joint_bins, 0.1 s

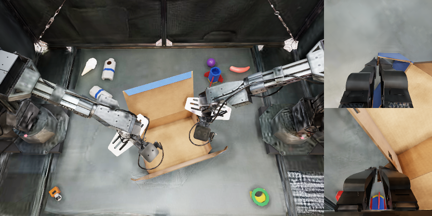R joints -1 4 32 -13 56 -67, 50 -157 63, 18 -5 -98, 29 96 0, 2. L joints -12 15 18 6 66 23, -48 128 62, 12 15 -98, 78 -63 0, 2. Camera -295 -15 828, 43 2 -90, 1 -100 -2

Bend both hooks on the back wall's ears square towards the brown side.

129 130 126 127 130 140 0 129 130 125 127 130 116 0
